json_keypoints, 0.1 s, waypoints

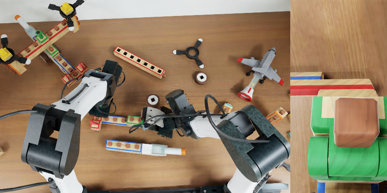R 261 6 14, 11 69 -71, 99 -16 0, 31. L 325 191 46, 3 27 -96, 99 -17 -2, 38. Camera 30 27 893, 36 -1 -93, -5 -100 -1
{"right": {"points": [247.9, -76.8, 99.6, 236.1, 10.6, 14.2, 286.8, 2.2, 14.1]}, "left": {"points": [321.0, 158.9, 161.8, 353.2, 186.1, 45.8, 296.4, 196.0, 46.6]}}

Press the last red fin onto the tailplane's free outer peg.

{"right": {"points": [242.3, -82.1, 94.0, 245.3, 0.5, 6.4, 264.9, -3.2, 5.9]}, "left": {"points": [330.5, 154.1, 171.9, 362.9, 180.7, 55.8, 306.2, 190.5, 56.5]}}
